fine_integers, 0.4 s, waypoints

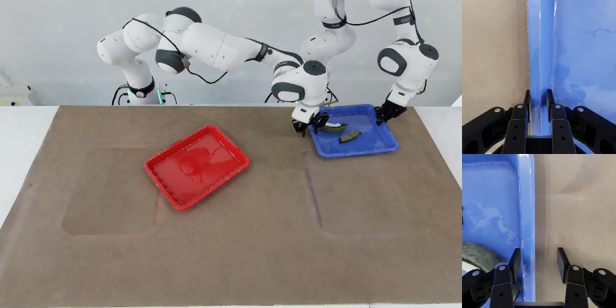R 311 326 25, -3 22 -97, 11 -97 -22, 48. L 253 650 25, 0 0 -100, 10 -99 0, 21. Camera 1044 -39 897, -58 4 -81, 3 100 2
31145,32630,2512,-29128,-1684,302,4830,25316,65047,2519,31360,1638,1,2141

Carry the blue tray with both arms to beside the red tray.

31707,33952,2662,-28844,-1474,249,25,25317,65047,2519,31284,1787,-36,32
